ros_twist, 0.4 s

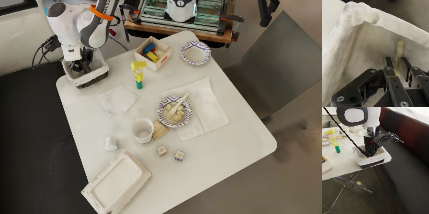R 485 -379 29, 0 0 -100, -92 40 0, 20. Camera 1040 103 890, -44 -9 -89, -20 98 0

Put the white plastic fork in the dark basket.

twist: {linear: {x: 0.052, y: 0.056, z: 0.187}, angular: {x: -0.01, y: 0.00, z: -0.18}}
gripper: {position: 0.020}
